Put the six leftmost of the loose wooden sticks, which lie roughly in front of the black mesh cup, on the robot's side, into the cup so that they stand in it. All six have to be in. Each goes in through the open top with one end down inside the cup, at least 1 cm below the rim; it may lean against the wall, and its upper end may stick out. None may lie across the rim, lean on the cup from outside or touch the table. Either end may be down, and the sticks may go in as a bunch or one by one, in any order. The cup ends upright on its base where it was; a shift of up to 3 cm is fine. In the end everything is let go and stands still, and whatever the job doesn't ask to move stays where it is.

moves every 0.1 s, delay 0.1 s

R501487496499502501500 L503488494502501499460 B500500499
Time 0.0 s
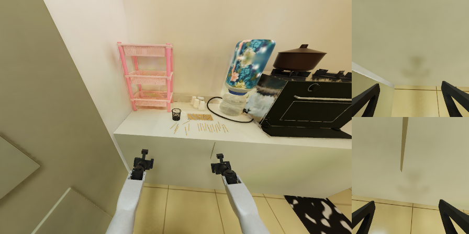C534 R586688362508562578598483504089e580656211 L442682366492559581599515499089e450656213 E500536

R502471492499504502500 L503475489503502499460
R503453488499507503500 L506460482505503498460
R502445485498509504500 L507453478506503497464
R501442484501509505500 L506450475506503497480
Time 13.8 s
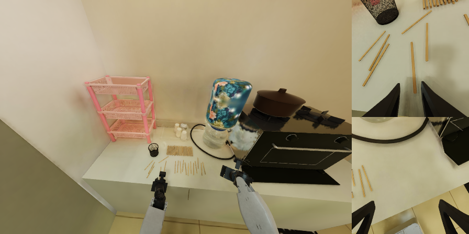C535 R594671332525579556590503456089e583658198 L472710341485555582597526500030e465657191 E500536

hold
hold
L499499500
L499499500
hold
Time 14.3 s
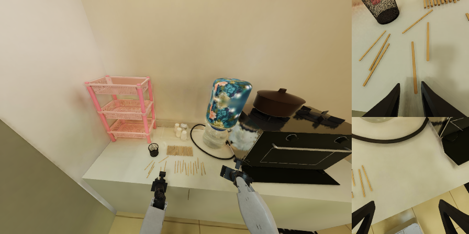C535 R594671332525579556590503456089e583658198 L471711341484555582596526501030e465658191 E500536

L499498501
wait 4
L501503501500499501500
L501506502499498501500
L502506502
L503503502
L501502501e493499503
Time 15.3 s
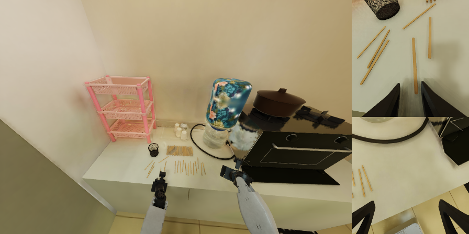C535 R594671332525579556590503456089e583658198 L471714341482556581596528502030e465658192 E500536

L501503500e491499503
L502504501
L500505500
L501505499499500500470
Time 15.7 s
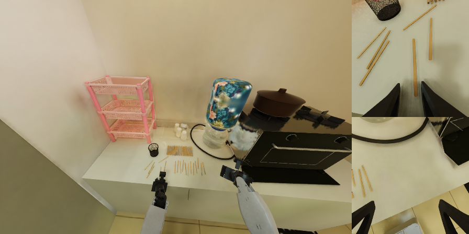C535 R594671332525579556590503456089e583658198 L471714342481555582596528504030e464658193 E500536

L501506498499500500470
L500496500499503502484e488499501
L498485502498505503500e480499501
L490474509496509506500
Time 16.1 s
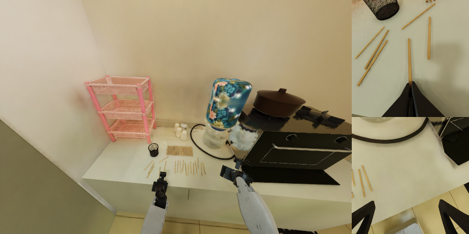C535 R594671332525579556590503456089e583658198 L471714342482556581596529502004e462658194 E500536

L485465517496511507500
L478459526496513509497
L476458529496515511497
L474458530495515512497
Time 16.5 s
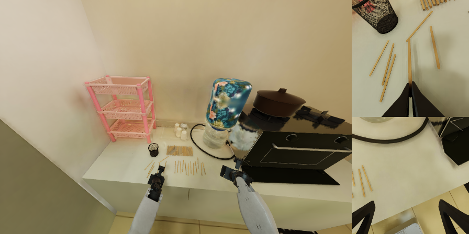C535 R594671332525579556590503456089e583658198 L466704348489561578592537484004e447657200 E500536

L473459529494515512497
L473458530494516512497
L472456531494516513497e438474546
L471458532493516514497e439468550
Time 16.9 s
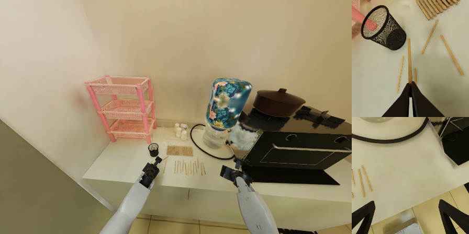C535 R594671332525579556590503456089e583658198 L458692357496567574581545463004e426653214 E500536

L470458533493516514497e441463552
L472461533492515515497e446459554
L472465533492515515497e452456554
L473469532491514515497e458454552
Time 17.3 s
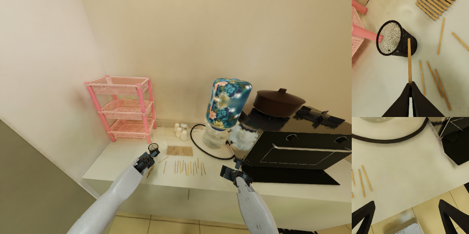C535 R594671332525579556590503456089e583658198 L451681366500574567564552443004e408642230 E500536

L473469532491515516497e463453551
L474470530492513515497e471457546
L476471528493512513497e477460541
L482477520496508509497e485472527
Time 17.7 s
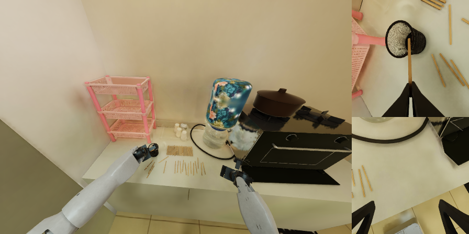C535 R594671332525579556590503456089e583658198 L445675374498581559547553429004e398631244 E500536

L487484513499504505497e491483514
L493492505
L500502498
L502504496
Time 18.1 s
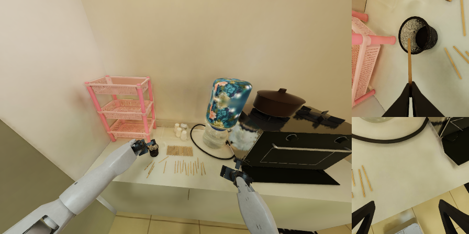C535 R594671332525579556590503456089e583658198 L440669379496581558540555426004e394624250 E500536

L503503497
L503502497
L502500498
hold
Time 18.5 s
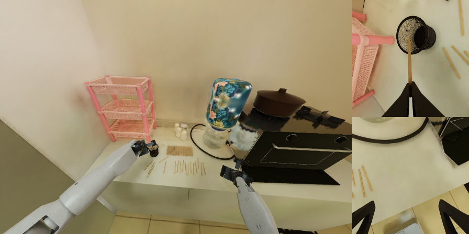C535 R594671332525579556590503456089e583658198 L440670378496582558540554426004e394624250 E500536

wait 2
L503503508496502504497
L506506516493504507497
L508503529492506510497
L509497539493507512497
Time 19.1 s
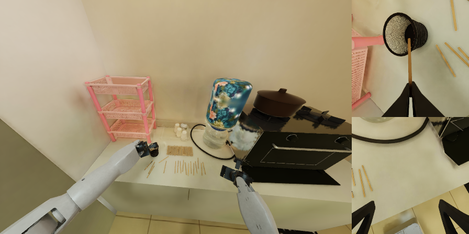C535 R594671332525579556590503456089e583658198 L442676379493586550533549419004e397623256 E500536

L511503538491507513497e533488549
L514513535489506513497e541492549
L515507524494503507497
L516508516495502504497
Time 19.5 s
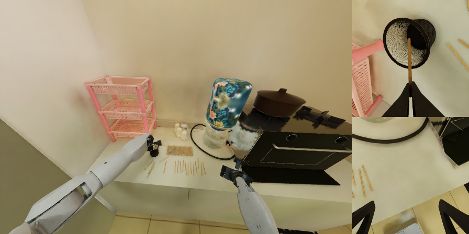C535 R594671332525579556590503455089e583658198 L446681390482590540518543411004e407620272 E500536

L511518513493502506497
L501519512495500507497
L504511508498500503497
L505502505499501501514
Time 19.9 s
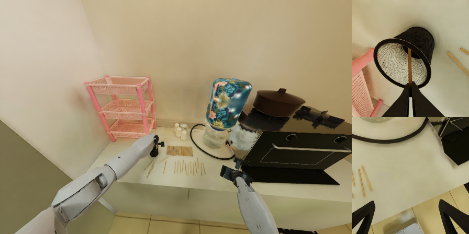C535 R594671332525579556590503456089e583658198 L448689394476591533514536408004e416620279 E500536

L501498503500500500509e506502500
L499495503501500500506e503502498
L499497501
hold
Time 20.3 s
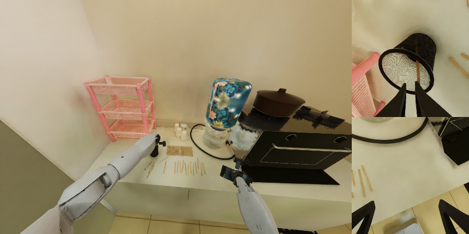C535 R594671332525579556590503456089e583658198 L451689395477591533513537408013e419621280 E500536

hold
L499495499503499497506
L499492498507499494506
L498493490510498490500
